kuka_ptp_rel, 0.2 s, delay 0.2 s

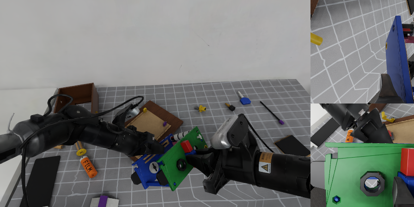R joints 52 59 -31 31 11 -13, 173 -37 228, 40 72 -56, 70 -64 -31, 14. L joints -22 87 -42 -65 49 33, 222 51 168, 2 -76 -64, -24 -63 74, 29. Camera 11 38 597, 66 2 -75, 0 -100 -3

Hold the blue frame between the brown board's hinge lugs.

R: GRIP(0.0)
L: PTP_REL {A1 0.00, A2 0.12, A3 -0.08, A4 0.00, A5 0.16, A6 0.23}
L: GRIP(0.0)
